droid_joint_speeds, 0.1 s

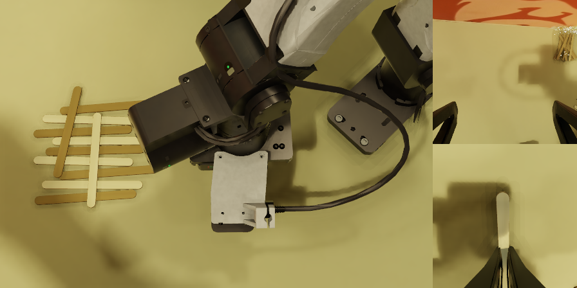R joints 72 85 42 -47 0 -66, 67 -103 19, 0 0 -100, 67 74 0, 8. L joints 13 77 98 -83 6 11, 275 355 309, 48 0 -88, 1 -100 1, 98. Camera -88 74 737, 24 -22 -94, -69 -72 0

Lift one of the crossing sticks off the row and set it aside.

[0.01, 0.04, 0.02, 0.01, 0.00, 0.01, 0.96, 0.00, 0.00, 0.00, 0.00, 0.00, 0.00, 0.00]
